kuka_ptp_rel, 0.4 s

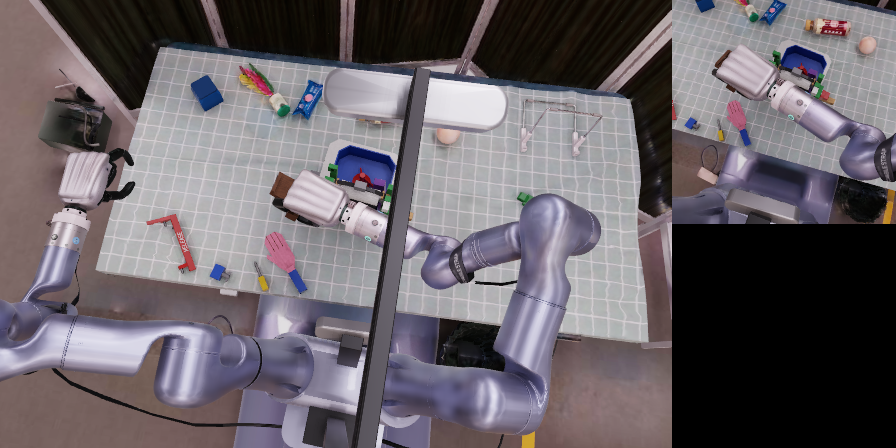R joints 90 -68 9 -119 -58 55 -26, 285 139 308, -29 51 -81, 23 86 46, 21, tips -27 95 110, -47 112 135, -41 79 80, -55 82 68, -71 77 58. L joints 1 -36 -8 -100 -91 -78 159, 321 471 309, 43 -51 -75, 89 10 44, 32, tips 10 100 122, 30 122 149, 33 77 94, 46 80 80, 63 78 73. Camera 20 15 1177, 28 4 -96, 14 -99 0

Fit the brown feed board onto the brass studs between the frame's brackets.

R: PTP_REL {A1 -1.71, A2 4.21, A3 -3.37, A4 0.32, A5 -7.75, A6 -7.35, A7 6.50}
R: GRIP(0.0)
L: PTP_REL {A1 3.34, A2 -10.52, A3 -3.20, A4 10.05, A5 1.92, A6 -3.13, A7 6.41}
L: GRIP(38.1)
